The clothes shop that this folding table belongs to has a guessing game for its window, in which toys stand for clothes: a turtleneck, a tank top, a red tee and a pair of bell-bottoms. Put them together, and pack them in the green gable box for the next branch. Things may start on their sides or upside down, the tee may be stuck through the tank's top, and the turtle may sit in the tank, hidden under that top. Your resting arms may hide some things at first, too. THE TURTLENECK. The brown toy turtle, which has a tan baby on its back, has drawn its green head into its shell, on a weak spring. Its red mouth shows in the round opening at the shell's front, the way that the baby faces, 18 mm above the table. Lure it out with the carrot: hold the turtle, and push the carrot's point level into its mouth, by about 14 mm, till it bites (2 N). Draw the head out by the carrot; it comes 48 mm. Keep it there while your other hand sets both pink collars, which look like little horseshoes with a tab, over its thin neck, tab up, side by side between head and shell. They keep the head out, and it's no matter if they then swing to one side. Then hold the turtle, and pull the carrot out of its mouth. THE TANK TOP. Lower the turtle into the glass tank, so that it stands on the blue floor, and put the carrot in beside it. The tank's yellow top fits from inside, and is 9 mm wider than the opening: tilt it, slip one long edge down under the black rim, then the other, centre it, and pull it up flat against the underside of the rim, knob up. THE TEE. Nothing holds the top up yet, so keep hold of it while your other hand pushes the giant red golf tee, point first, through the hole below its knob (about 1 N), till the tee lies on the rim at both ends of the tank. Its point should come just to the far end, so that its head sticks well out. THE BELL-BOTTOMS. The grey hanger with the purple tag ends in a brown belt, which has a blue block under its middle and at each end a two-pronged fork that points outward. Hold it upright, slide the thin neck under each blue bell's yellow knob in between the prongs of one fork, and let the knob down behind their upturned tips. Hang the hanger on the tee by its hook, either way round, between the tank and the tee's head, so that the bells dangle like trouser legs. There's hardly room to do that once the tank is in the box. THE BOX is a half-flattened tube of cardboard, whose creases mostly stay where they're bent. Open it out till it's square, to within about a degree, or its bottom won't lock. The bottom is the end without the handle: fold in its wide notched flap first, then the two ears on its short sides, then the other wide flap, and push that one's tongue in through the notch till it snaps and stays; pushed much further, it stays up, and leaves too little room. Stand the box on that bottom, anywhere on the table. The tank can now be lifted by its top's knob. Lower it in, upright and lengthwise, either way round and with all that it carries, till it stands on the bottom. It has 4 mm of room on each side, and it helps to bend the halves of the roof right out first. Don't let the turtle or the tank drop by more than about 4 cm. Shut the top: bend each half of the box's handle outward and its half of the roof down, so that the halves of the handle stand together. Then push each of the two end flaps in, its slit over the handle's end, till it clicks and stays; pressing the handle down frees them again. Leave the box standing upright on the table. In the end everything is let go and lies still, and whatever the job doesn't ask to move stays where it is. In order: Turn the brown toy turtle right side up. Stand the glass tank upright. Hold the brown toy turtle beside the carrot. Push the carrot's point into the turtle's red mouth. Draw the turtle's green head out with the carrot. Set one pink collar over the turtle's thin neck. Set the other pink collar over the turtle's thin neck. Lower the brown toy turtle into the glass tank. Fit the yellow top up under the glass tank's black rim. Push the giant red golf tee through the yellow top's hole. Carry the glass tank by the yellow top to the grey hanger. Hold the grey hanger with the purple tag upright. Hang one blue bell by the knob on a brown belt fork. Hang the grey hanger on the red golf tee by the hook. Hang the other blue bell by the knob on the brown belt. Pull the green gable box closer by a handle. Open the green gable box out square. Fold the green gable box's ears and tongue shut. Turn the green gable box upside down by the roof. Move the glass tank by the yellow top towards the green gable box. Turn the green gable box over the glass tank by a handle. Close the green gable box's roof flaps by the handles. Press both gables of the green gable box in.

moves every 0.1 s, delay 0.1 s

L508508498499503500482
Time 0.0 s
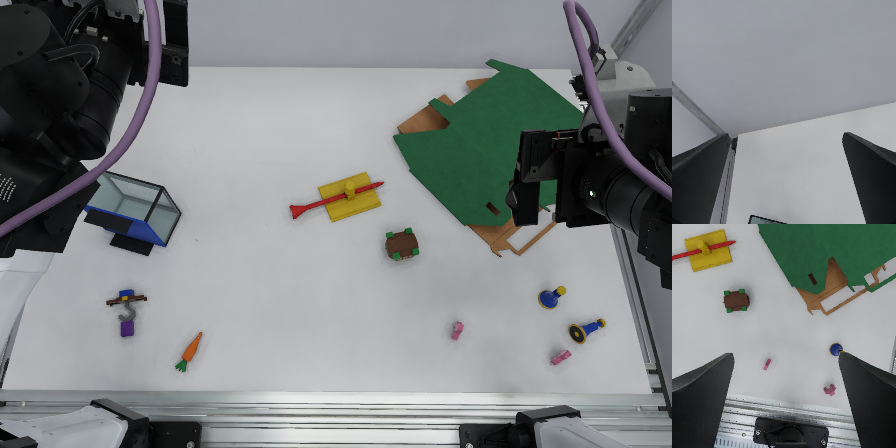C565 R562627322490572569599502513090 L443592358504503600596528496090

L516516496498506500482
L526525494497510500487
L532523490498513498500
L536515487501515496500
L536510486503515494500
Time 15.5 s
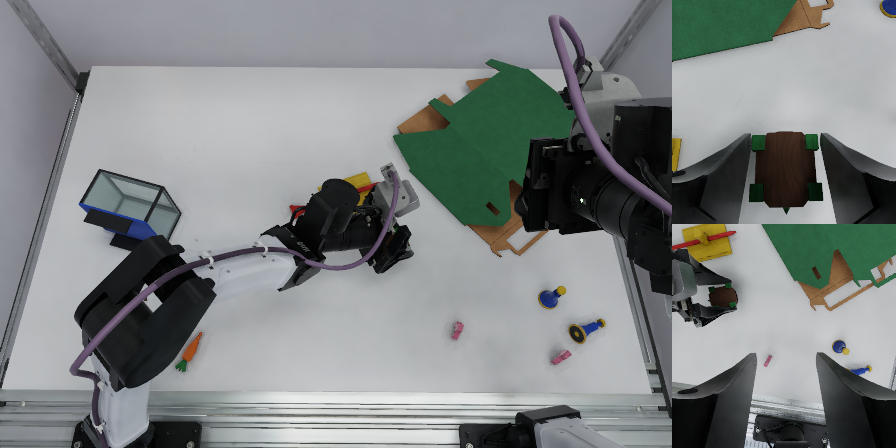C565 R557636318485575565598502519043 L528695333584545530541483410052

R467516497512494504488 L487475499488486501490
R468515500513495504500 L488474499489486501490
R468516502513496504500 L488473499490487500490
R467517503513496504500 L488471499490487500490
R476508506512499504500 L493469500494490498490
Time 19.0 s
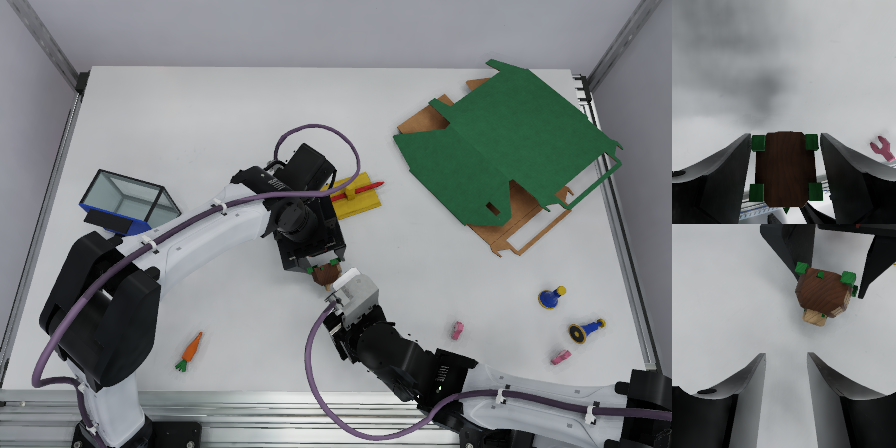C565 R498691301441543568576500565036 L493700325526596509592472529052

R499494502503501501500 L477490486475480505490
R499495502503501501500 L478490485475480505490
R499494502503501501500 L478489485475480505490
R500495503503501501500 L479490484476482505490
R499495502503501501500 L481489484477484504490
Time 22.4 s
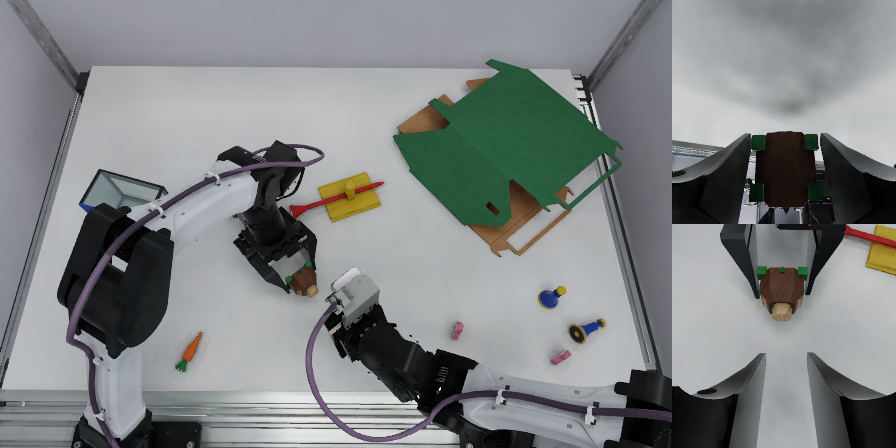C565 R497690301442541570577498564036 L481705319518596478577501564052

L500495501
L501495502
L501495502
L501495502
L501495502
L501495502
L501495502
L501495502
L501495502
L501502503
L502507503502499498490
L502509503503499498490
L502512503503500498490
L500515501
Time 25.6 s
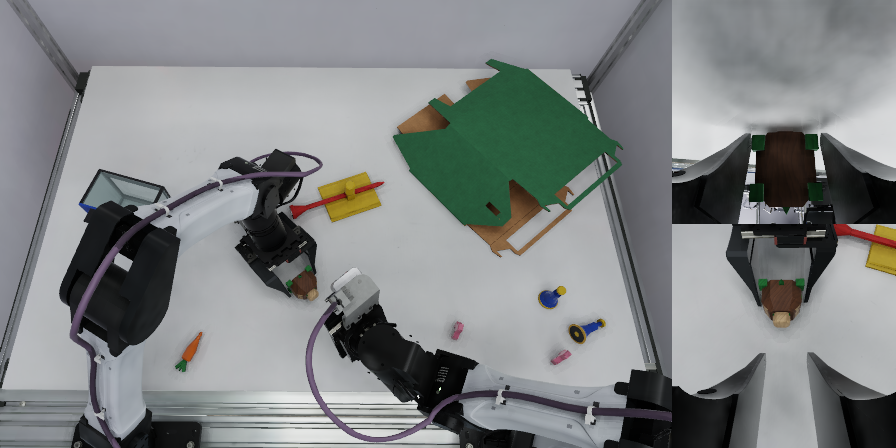C565 R497690301442541570577498564036 L482711320520596480577498564052

L500503500
L500503500
L500503500
L500503500
L500503500
L500503500
L500503500
L499503500
L499503500
L498503500
L499503500
L499503499
L499503499
L499503500
L498503500
L498503500
L498503500
L499503499
L499503499
L499503499
L498503500
L498503500
L498502500
L499502500
L499503499
L499502500
L498503500
L498503500
L498502500
L499503500
L498503500
L499502500
L498502500
L499503500
L498503500
L499502500
L498502500
L499502500
L498502500
L498503500
L498503500
L499503499
L499502499
L499502500
L498503500
L498502500
L498502500500500501534
L498503500500500501534
L499502500500500501532
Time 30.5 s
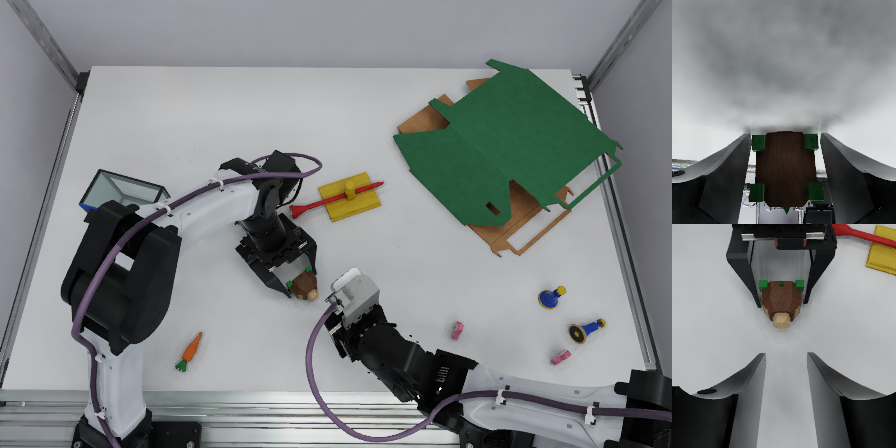C565 R497690301442541570577498564036 L482712320520596480577497564082

L499501500
hold
hold
hold
L499499500
hold
hold
L498499500
L498499500
L498499500
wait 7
R498509504 L499488499
R495518508 L499477499
R491523513 L500463500
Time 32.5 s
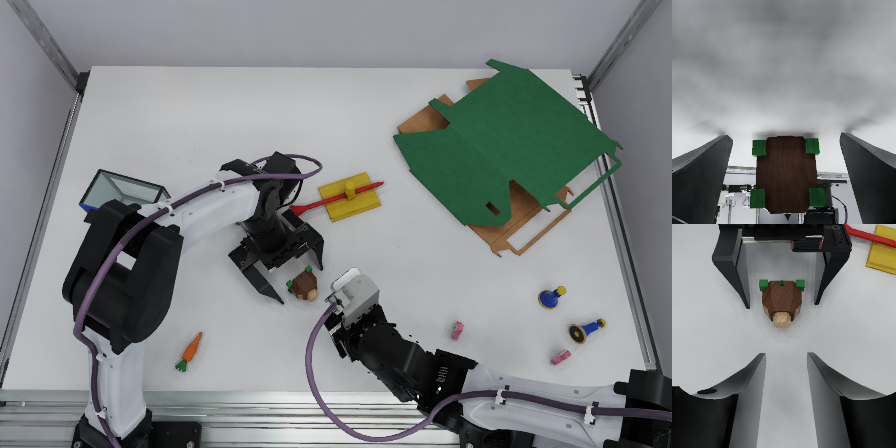C565 R497691302442542570576498564036 L481712319519596478577500564085

R488522516 L502450503
R489508515502500504500 L501439509505499499500
R490495512503500506500 L496436510506498500500
R490487509503499507500 L494451507505498500500
R492486508503500506500 L481464509506495505500
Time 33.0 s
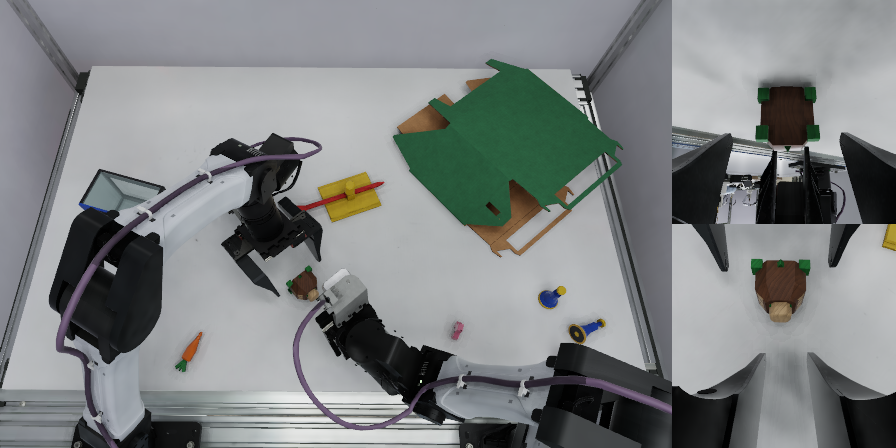C565 R495700304443544569576498565036 L480696320518596480576499564085

R494489507503500504500 L469474513507492509500
R495490506503500504500 L464477518509490511500
R495490506503500503500 L460475523511489512500
R495491506502500503500 L459474525513488512500
R496491506502500503500 L461474525513489512500
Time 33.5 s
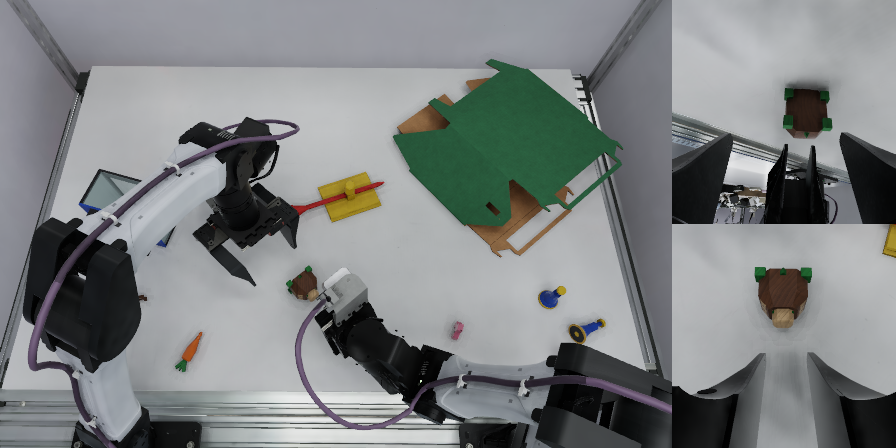C565 R495699304442544569576498565036 L468692324507599486570505572085

R496491506502500503500 L459475526514489513500
R496491506502500503500 L458474526514489513500
R496492506502500503500 L460475525514489513500
R496492506502500503500 L458475526514489514500
R496492506502500503500 L457474527514489514500
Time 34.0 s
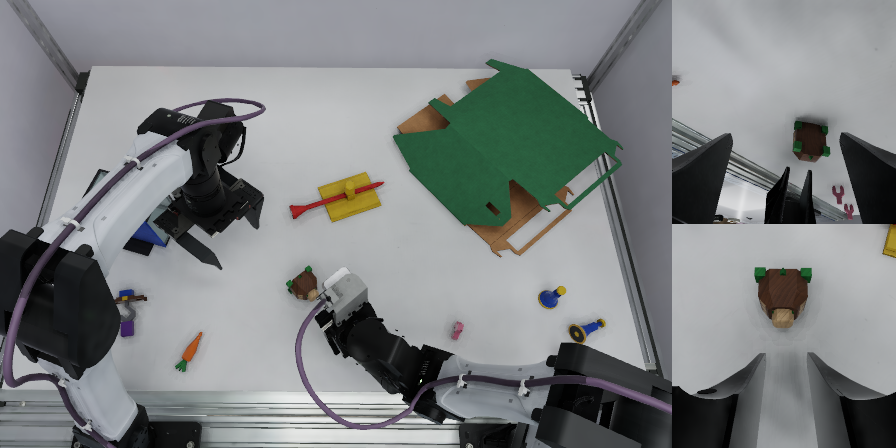C565 R495699304442544569576498565036 L453687330492600496559508580085

R496492505502500503500 L458475526514489514500
R496492505502500502500 L456474526515489514500
R496493505502500502500 L455473526515489515500
R496493505 L457472526515489515500
R496493505502500502500 L456471527516489515500
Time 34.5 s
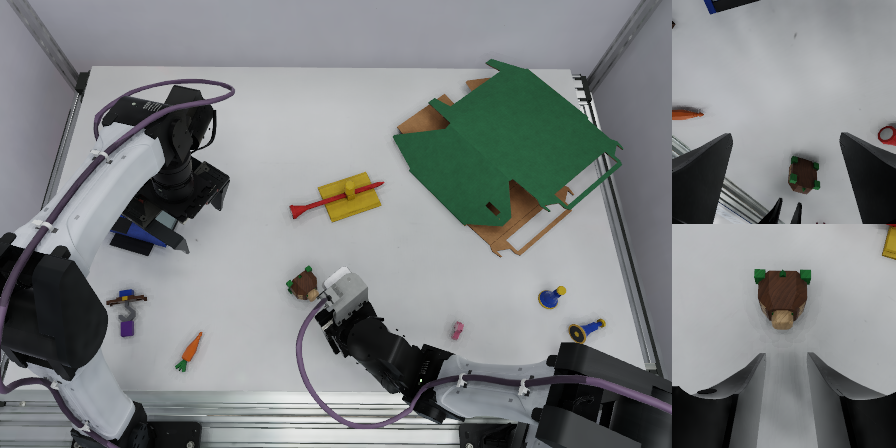C565 R495699304442543569576498565036 L438683337475597504547509588085

R496493505502500502500 L454472527516489516500
R496493505502500502500 L455473525515489515500
R496493505502500502500 L458473525515490514500
R496493505502500503500 L463474524514491513500
R496493504502500503500 L469476522513492512500
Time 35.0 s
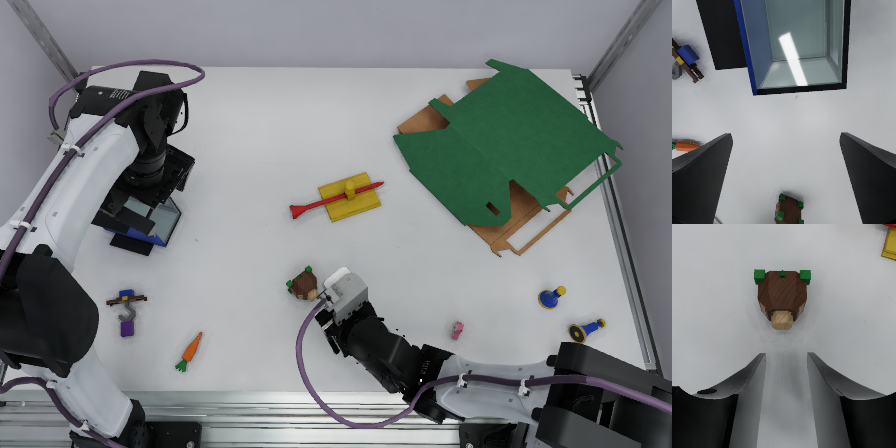C565 R495698305442542569576498565036 L422679342459591509535507593085

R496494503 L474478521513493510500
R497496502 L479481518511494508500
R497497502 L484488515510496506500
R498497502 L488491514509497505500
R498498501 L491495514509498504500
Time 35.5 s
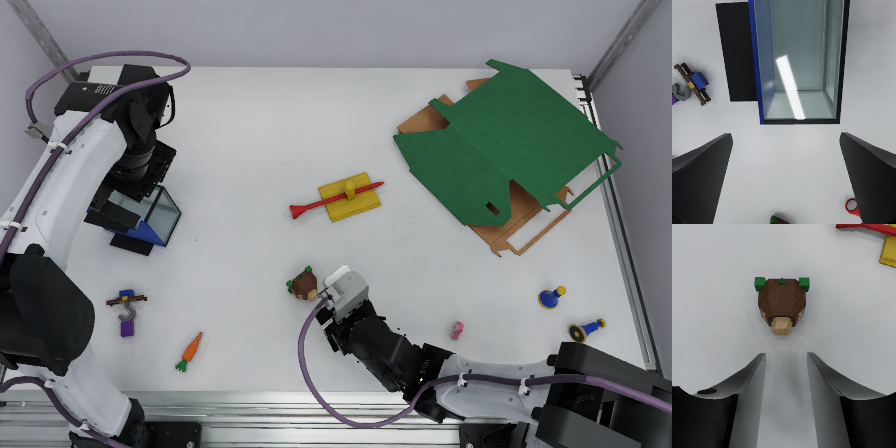C565 R494698305441541570576499565036 L418677344453588510531506595085

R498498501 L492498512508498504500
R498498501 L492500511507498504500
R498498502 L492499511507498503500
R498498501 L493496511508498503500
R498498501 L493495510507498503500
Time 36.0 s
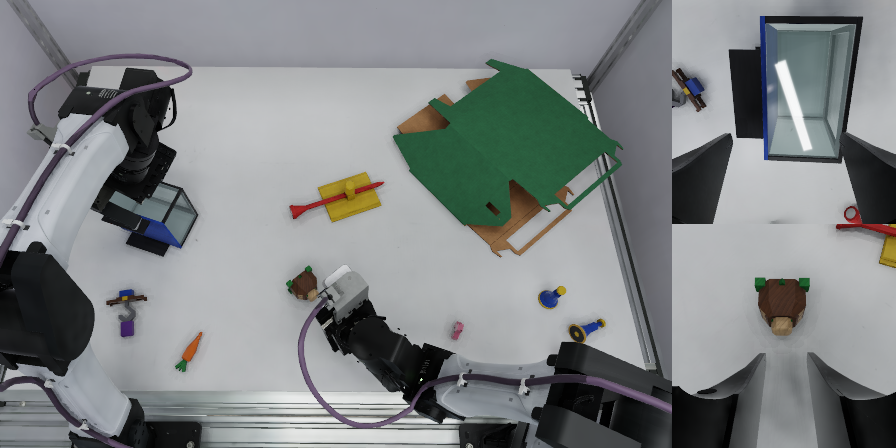C565 R494698305441541570576499565036 L417680345452587511531505595085

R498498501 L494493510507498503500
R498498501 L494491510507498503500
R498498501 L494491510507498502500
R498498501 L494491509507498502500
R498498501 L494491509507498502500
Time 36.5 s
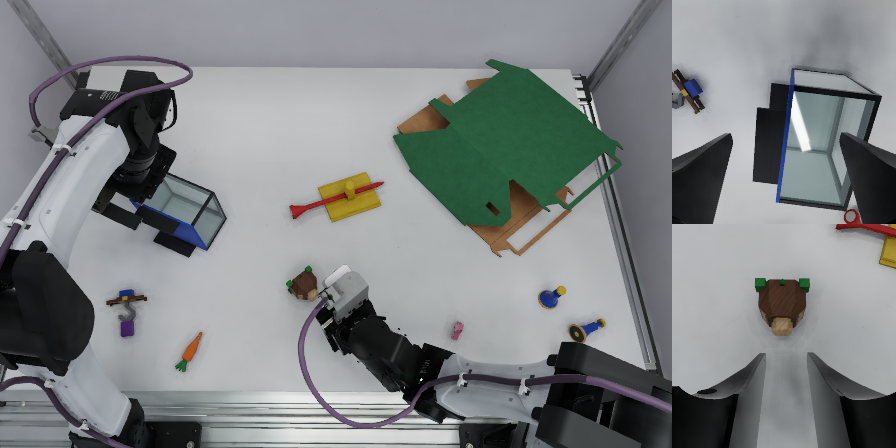C565 R494698305441541570576499565036 L417680345452587511531505595085

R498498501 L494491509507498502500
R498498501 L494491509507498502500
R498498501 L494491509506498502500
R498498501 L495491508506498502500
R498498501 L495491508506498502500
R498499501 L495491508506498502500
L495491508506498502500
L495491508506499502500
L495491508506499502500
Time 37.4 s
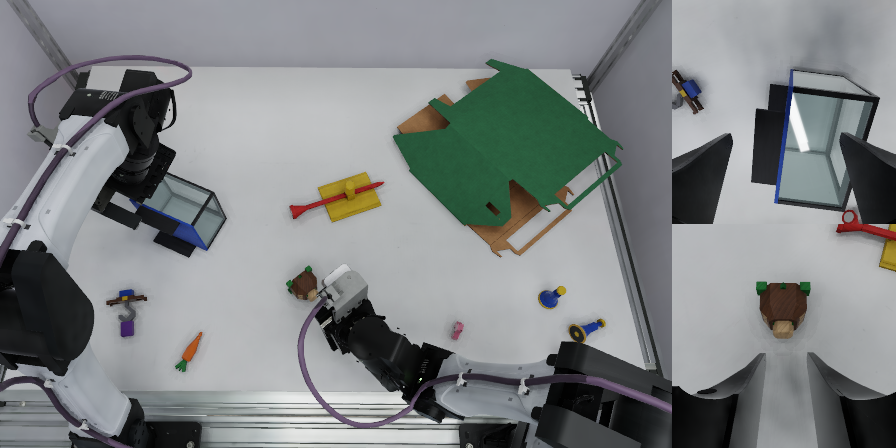C565 R494697305441540570576499565036 L416680346451587511530504595085

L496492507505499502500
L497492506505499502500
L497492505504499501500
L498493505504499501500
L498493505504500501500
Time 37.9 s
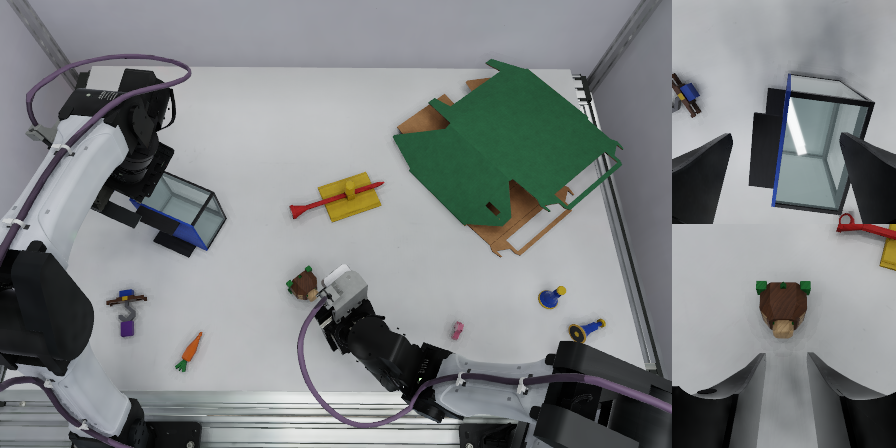C565 R494697305441540570576499565036 L416680346450586512529503596085

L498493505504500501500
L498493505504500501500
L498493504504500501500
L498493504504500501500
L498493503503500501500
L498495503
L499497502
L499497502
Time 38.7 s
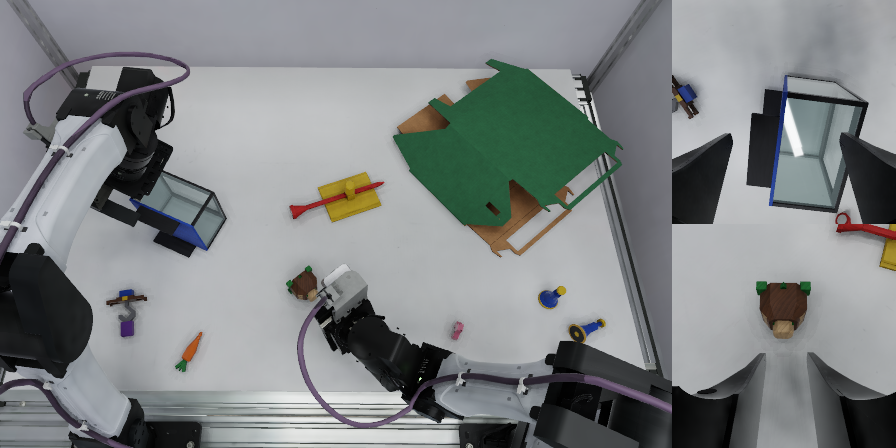C565 R494697305441540570576499565036 L416679347450585514529502596085

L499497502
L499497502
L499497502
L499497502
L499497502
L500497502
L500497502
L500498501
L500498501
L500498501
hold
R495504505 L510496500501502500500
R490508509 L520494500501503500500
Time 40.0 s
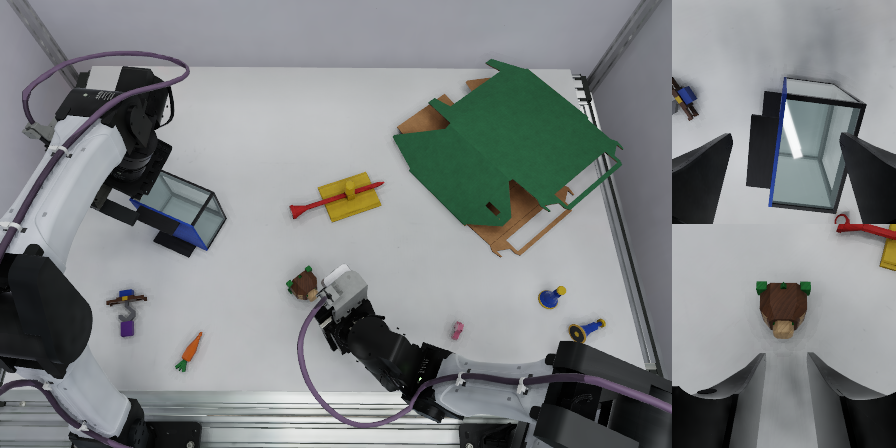C565 R494697305441540570576499565036 L415678347449585514529501596085

R487510512 L533490498500505499500
R488509511 L543488497500507499500
R490505509 L543488496499507499500
R492503508 L537495493497506500500
R493502507 L528500492495504501500
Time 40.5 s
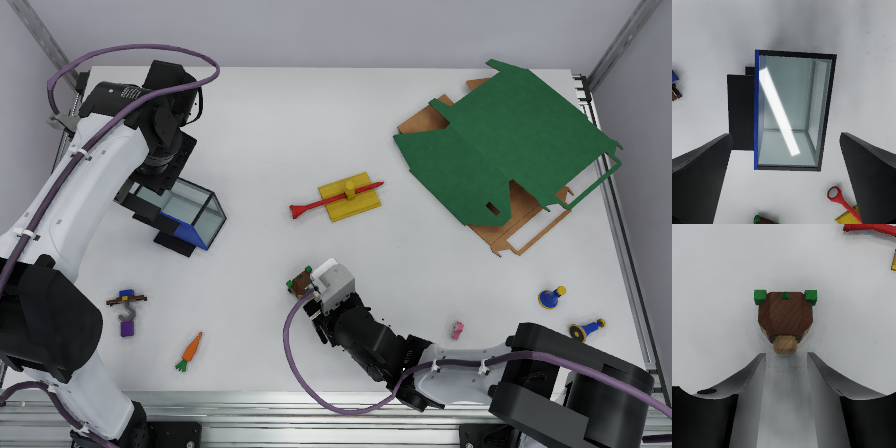C565 R490702309442542570576499565036 L429673348452585523537495593085

R494502506 L523504493495503501500
R495501505 L519507494494502501500
R496501504 L515510495494502502500
R498500503 L510514496494501502500
R499499502 L507518496494500502500
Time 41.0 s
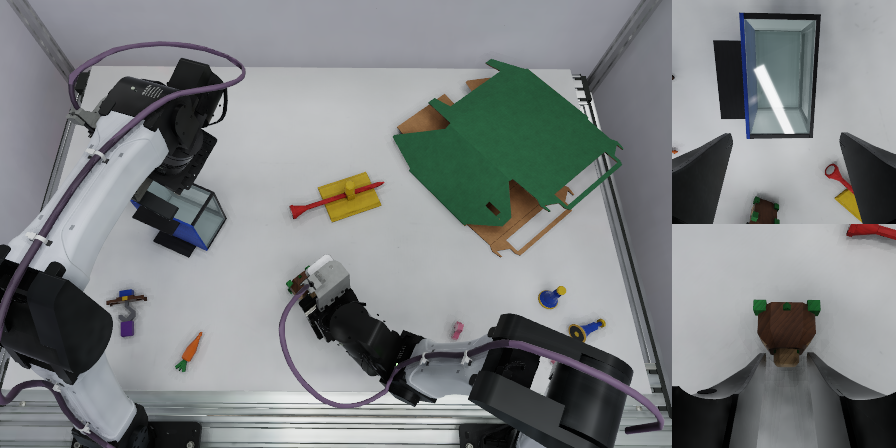C565 R488704311441541570576499565036 L435671347453585525540495591085

L505520497494500502500
L504523497494500502500
L504525496494501502500
L504525495494501502500
L505522496494501502500
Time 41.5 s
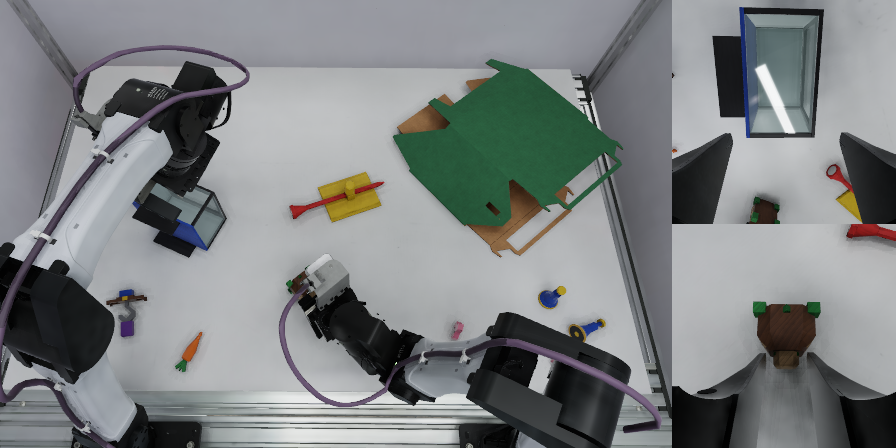C565 R488703311441541570576499565036 L435673347453585523540497592085

L505517498495501501500
L505516498496501501500
L504516498495501501500
L504516498495501501500
L504516497495501501500
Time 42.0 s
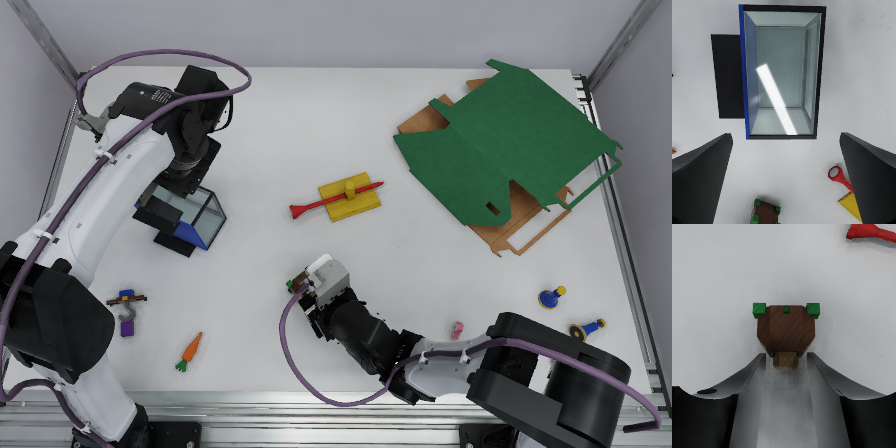C565 R488703311441541570576499565036 L435673347453585524540496592085

L504516497495501501500
L504516497495501501500
L504516497495501502500
L504516497495501502500
L504515497495501501500
L503513497495501501500
L502513497496500501500
L502512497496500501500
L502513497496500501500
L502512497496500501500
L502512497496501501500
L502512497496501501500
L502512497496501501500
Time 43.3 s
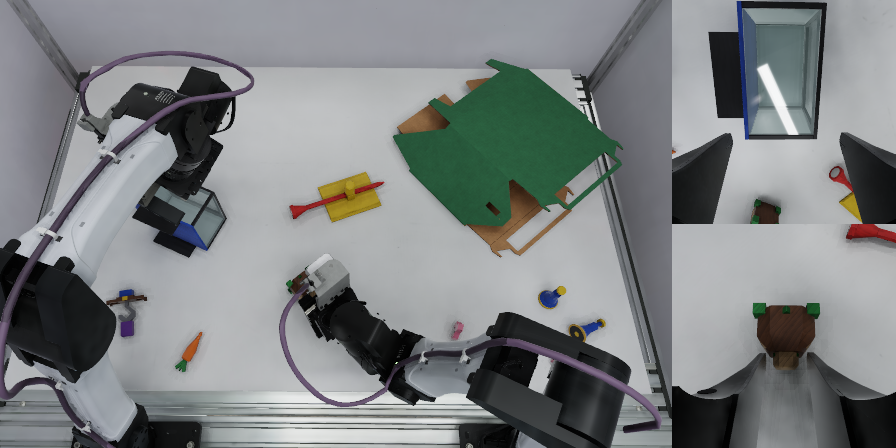C565 R488703311441541570576499565036 L436675347453585523540497592085

L502511497496501501500
L502511498496501501500
L502510498496501501500
L502510498496500501500
L502509498497500501500
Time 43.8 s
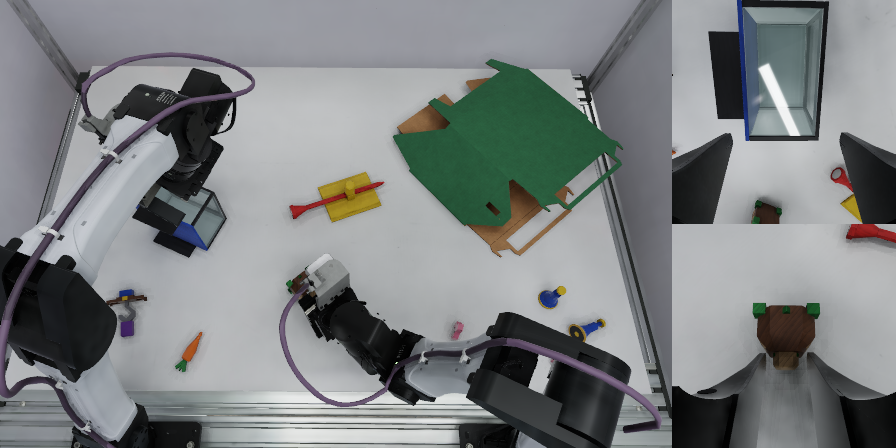C565 R488703311441541570576499565036 L436675347452585523540498592085

L502508498497501501500
L502507498497501501500
L502507498497501501500
L502507498497501501500
L502507498497501501500
L502507498497501501500
L502506498
L501504498
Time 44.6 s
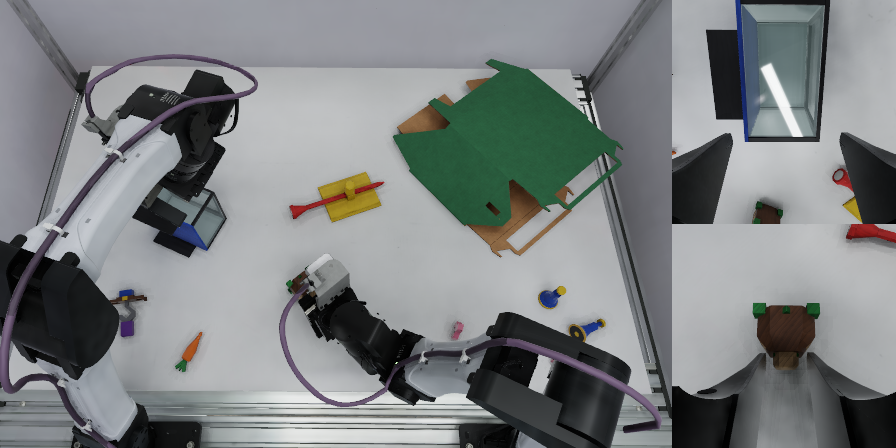C565 R488703311441541570576499565036 L436677347452585522541500591085

L500501498
hold
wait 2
L500507498501500500500
L501513498
L501513497
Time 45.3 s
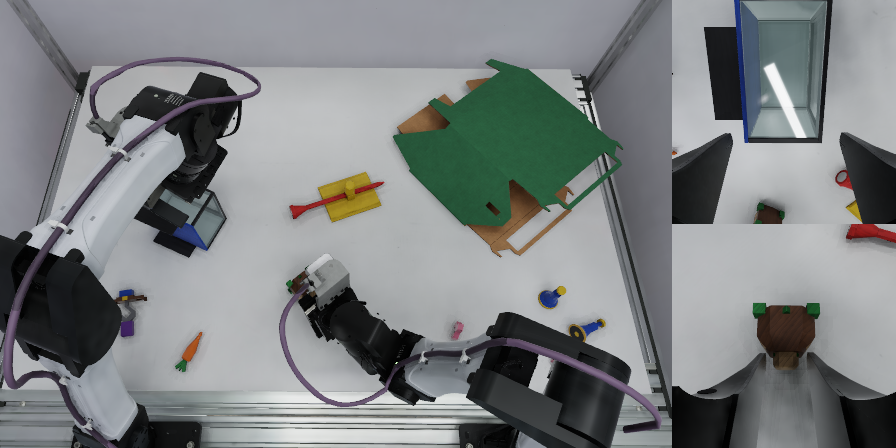C565 R488703311441541570576499565036 L436680345451585519541503591085

L502509501504500500500
L502505505506500499500
L501506504506499499500
L501506503504499499500
L501508503503499499500
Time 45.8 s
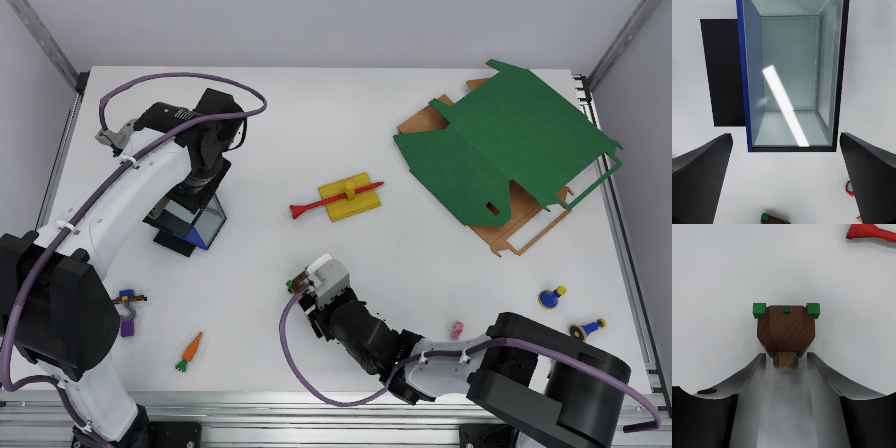C565 R488703311441541570576499565036 L437683345451584522542501591085

L500510502
L499513500
L498515498
L496513494497499500500
L495512491495499501500
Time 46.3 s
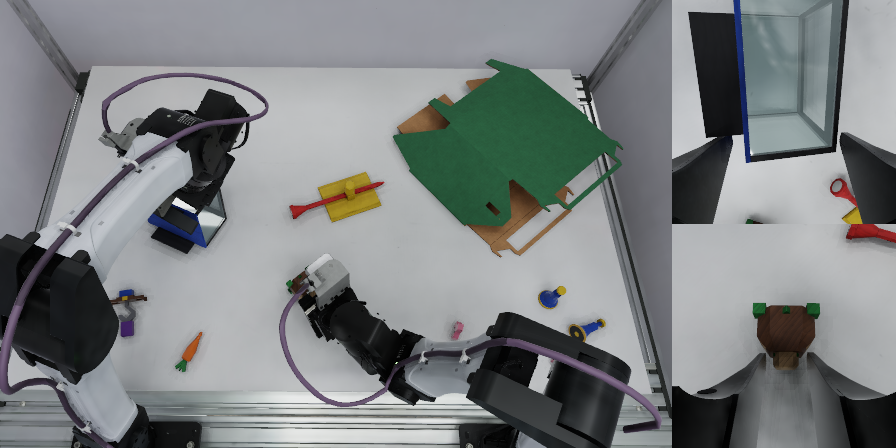C565 R488703311441541570576499565036 L439685349453583528541493591085

L493511488494499501500
L494511488494499502500
L493511488494499502500
L493511487493499502500
L493510487493499502500
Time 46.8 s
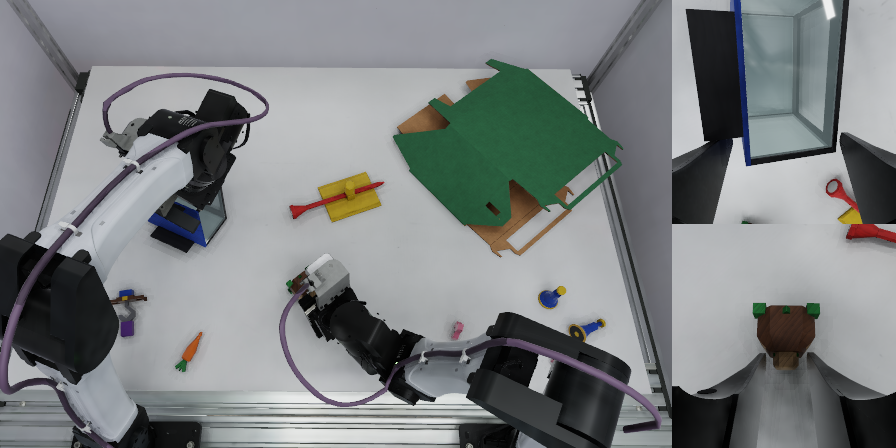C565 R488703311441541570576499565036 L439685350453583529541492591085

L493510487493499502500
L493510487493500502500
L493510487493500502500
L493510487493499502500
L493511487493500502500
L493510487493499502500
L491513484491499502500
L489515481490499503500
L488517479489499503500
L492513483491500502500
L494510486493500502500
L494510485492500502500
L494510485492500502500
L493509485492500502500
L493510485492500502500
L493510485492500502500
L493510485492500502500
L492510485492500502500
L492510485492500502500
L493510485492500502500
L494510485492500502500
L494509485492500502500
L494510485492500502500
L494510485492500502500
L494502485492500502500
L494495485492500502500
L494487485492500502500
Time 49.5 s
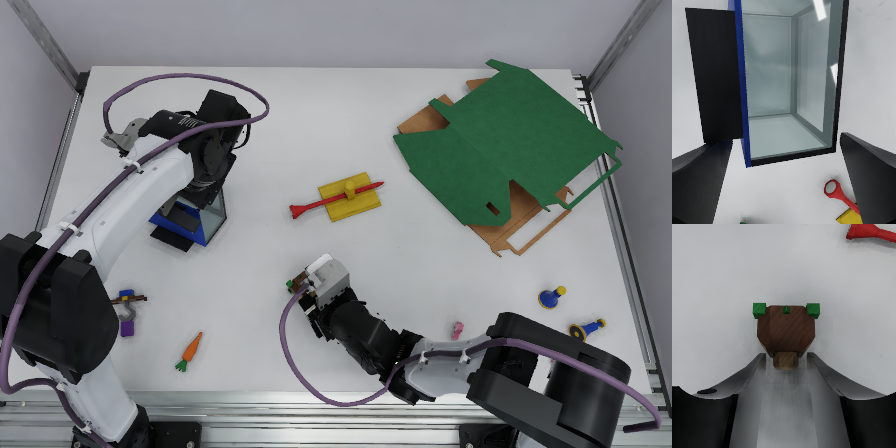C565 R488703311441541570576499565036 L438684348452583527541494591085

L495481486493500501500
L497483492496500500500
L500486500
L501490503
L502491504
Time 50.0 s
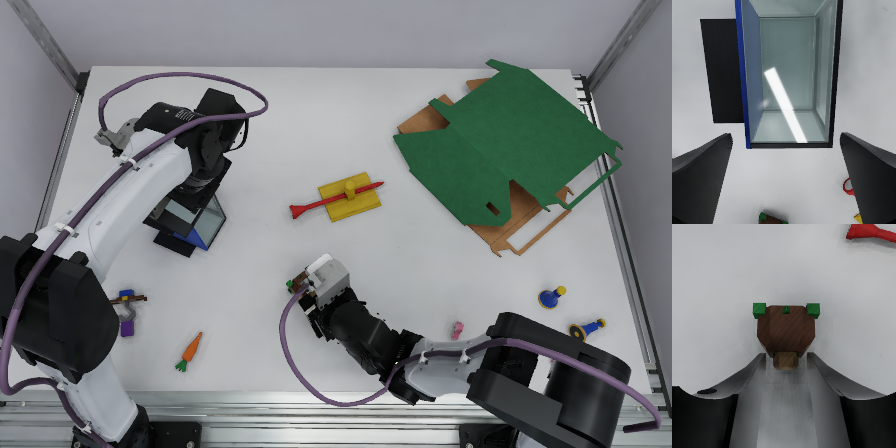C565 R488703311441541570576499565036 L437682344450584522541501591085

L503491506502500498500
L503491506503500497500
L503491507503500497500
L503492507503500497500
L503492507503500497500
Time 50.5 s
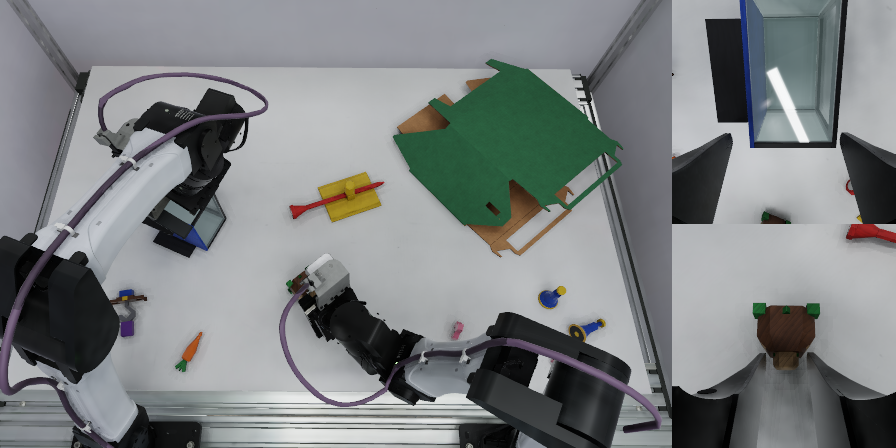C565 R488703311441541570576499565036 L437682344450584521541502591085

L503492507503500497500
L503492507503500497500
L503492507503500497500
L503492506503500497500
L502494505
L501496503
L501497502
L501497502
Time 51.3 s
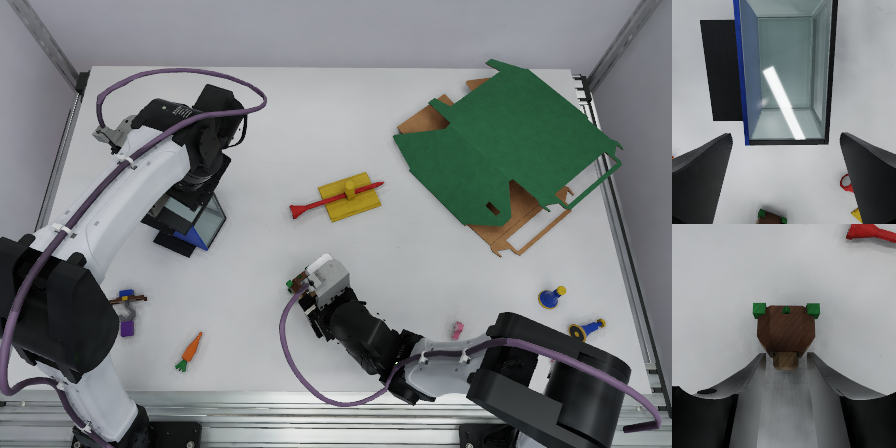C565 R488703311441541570576499565036 L437681345451584522541500591085

L501497502
L501497502
L501497502
L501497502
L501497502
L501497502
L500497502
L500497501
L500498501
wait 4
L499504500
L498509501501499500500
L498509501
L497513500
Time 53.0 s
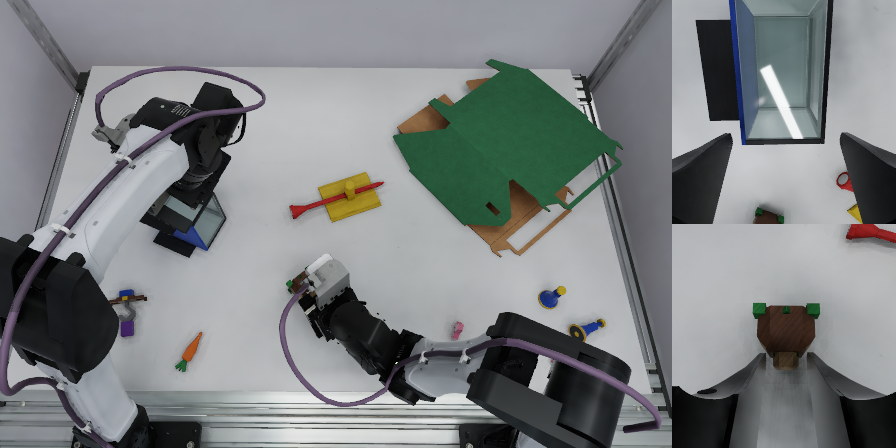C565 R488703311441541570576499565036 L437681347452584524541498591085

L497515498
L498517497
L498514497
L498514497
L498515497
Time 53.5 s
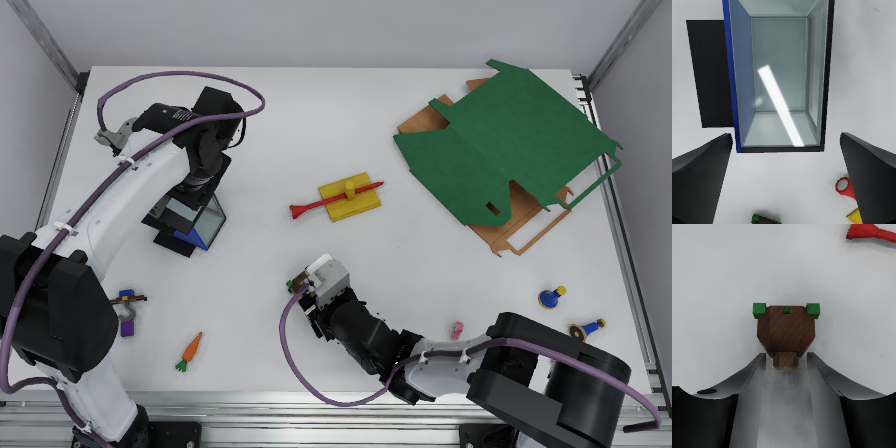C565 R488703311441541570576499565036 L437683347452584524541497591085

L498516496
L498513496
L498511497
L498509497
L498509496
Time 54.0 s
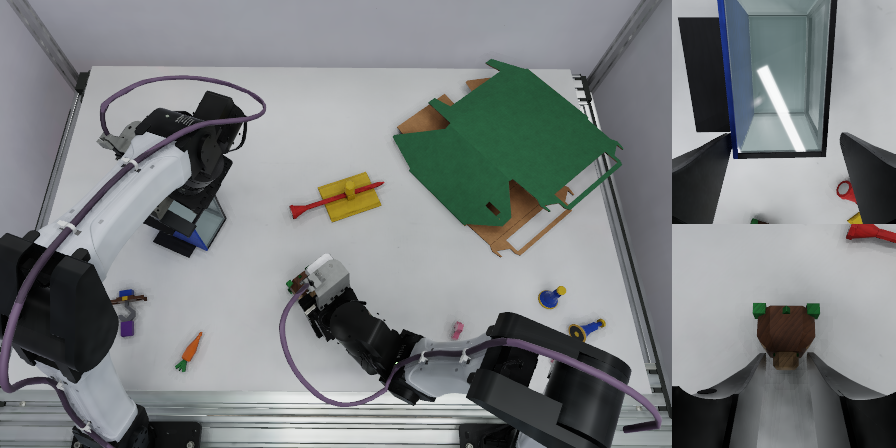C565 R488703311441541570576499565036 L437685347452584524541497591085

L498509496
L498509496
L498509496
L498508496
L498507496
L499503498
L499502499
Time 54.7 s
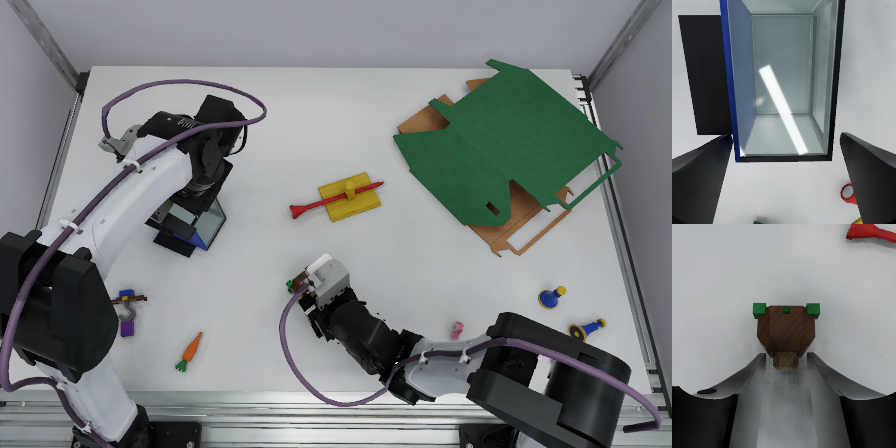C565 R488703311441541570576499565036 L437687346452584523541498591085

L499502499
L499502498
L499502498
L499502498
L499502498
L499502498
L499502498
L499501498
L499501498
L499501499500499500460
L499501499500499500460
L499501499500499500460
L499501499500499500460
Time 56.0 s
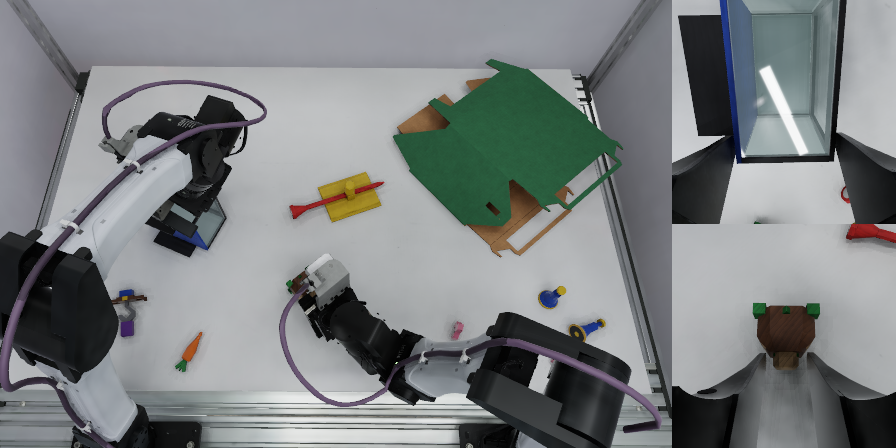C565 R488703311441541570576499565036 L437687346452584523541498591077

L499501499500499500460
hold
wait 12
R500500500499500500464
R500500500499500500464
R500500500499500500477
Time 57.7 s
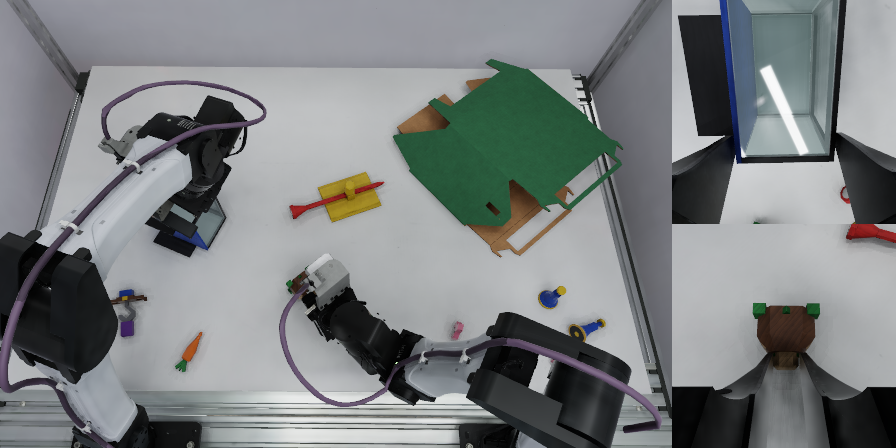C565 R488703311441541570576499565020 L437687346452584523540498591077

R500500500499500500480
R500500499499500500480
R500500500499500500480
R499500500
hold
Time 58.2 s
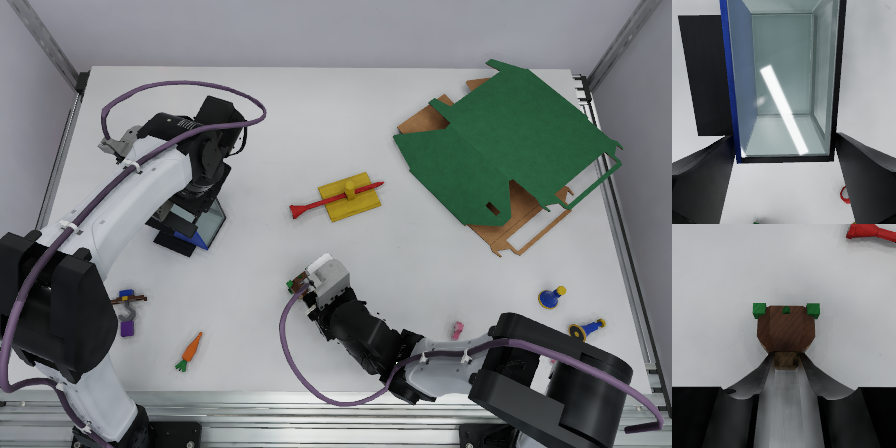C565 R488703311441541569576499565020 L437687346452584523540498592077

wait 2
R499489500 L500496500
R499479500 L500491500
R502466500498502501490 L500485500
R501455501497503503490 L500479500
R504461503491508505490 L501474500
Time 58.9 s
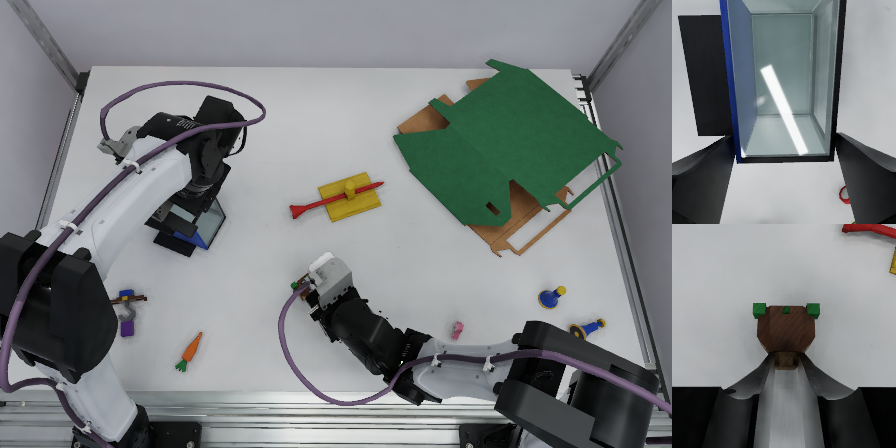C565 R490696310443545569577500564020 L436687345452585521538499593077

R510474504486512505490 L502470502
R517492502480515504490 L503472506502503501490
R521504499477516502490 L503477508503504502490
R521505497475517503490 L502482507503504502490
R518499498476517505490 L502485507503504502490
